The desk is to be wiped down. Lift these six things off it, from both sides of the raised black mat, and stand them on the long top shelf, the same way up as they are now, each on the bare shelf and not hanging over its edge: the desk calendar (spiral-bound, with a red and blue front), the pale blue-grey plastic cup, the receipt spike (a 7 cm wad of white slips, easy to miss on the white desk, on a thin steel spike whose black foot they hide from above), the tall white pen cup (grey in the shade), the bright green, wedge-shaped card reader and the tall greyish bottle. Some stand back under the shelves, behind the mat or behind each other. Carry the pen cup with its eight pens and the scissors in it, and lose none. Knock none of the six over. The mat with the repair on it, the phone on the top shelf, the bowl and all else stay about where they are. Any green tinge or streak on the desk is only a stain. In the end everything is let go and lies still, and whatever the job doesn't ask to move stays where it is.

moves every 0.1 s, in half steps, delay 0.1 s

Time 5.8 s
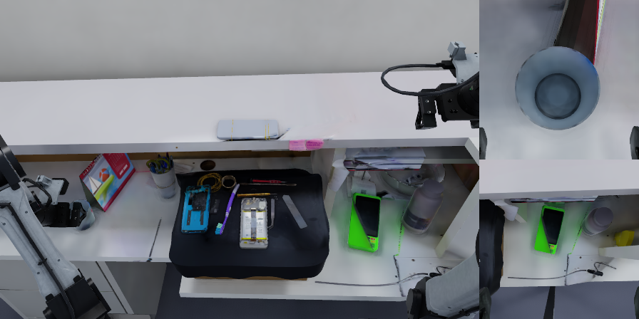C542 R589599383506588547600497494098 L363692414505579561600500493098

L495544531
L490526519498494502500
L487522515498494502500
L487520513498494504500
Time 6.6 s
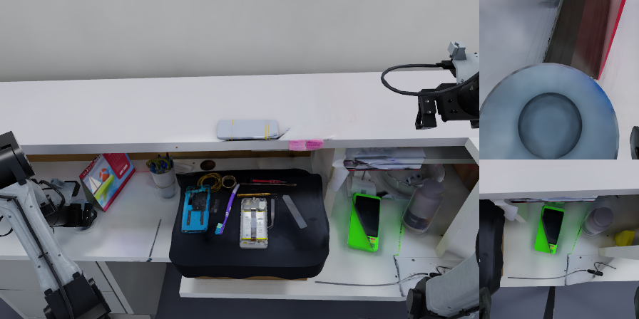C542 R589599383506588547600497494098 L365702422507579561600497493098

L489516507499494506500
L491518507498494504500
L490514503496496504500
L488508501496496504500
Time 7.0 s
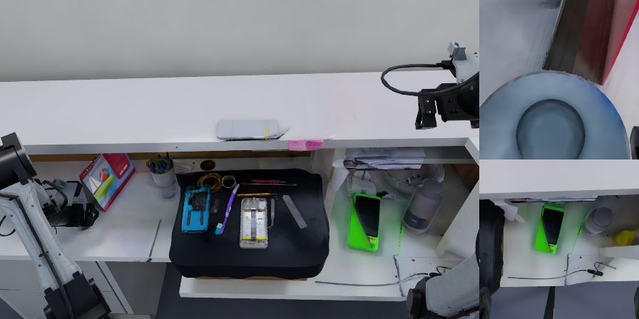C542 R589599383506588547600497494098 L365704423506579561600497493098

L488504499498496504500
L490504497496496504500
L493506495496496504500
L491506495496496504500
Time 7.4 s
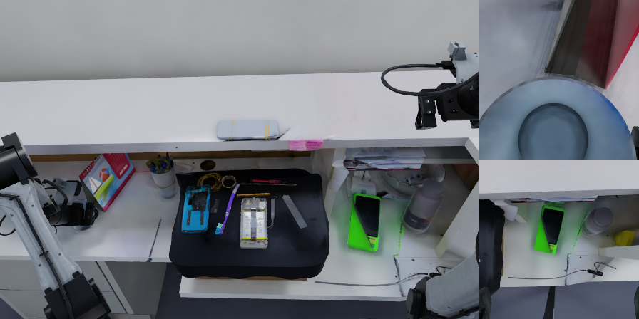C542 R589599383506588547600497494098 L364704424506579562600498493098

L493506495
L496504496
L498504496
hold
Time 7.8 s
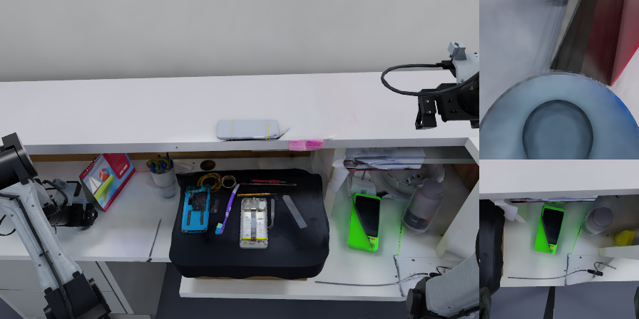C542 R589599383506588547600497494098 L363704424504579561600499495098

hold
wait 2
L502500498500500500495
L504502498500500500495
L504502498500500498492
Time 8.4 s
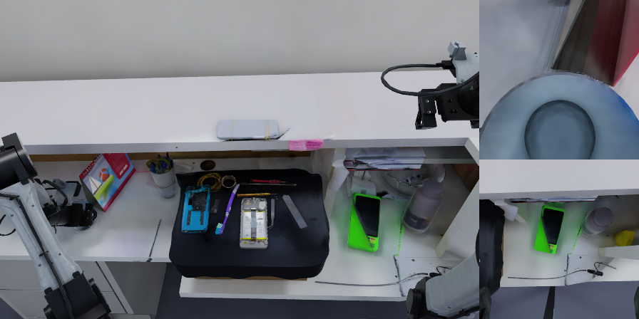C542 R589599383506588547600497494098 L363704424503579561600500495095

L504502496500500498492
L504502496498500498492
L504504496498500498492
L504502496500500498492
